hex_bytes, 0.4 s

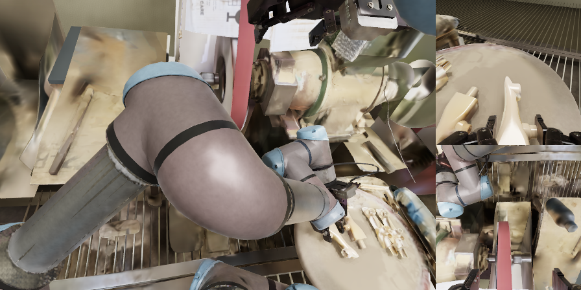R 133 188 378, -8 87 48, -99 0 -16, 88. L 445 679 261, 39 68 -62, -85 0 -53, 50. Camera 722, 12 77 62, 99 -15 0

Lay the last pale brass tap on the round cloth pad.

8008008008008008000007BA80383E80C8087FD32F
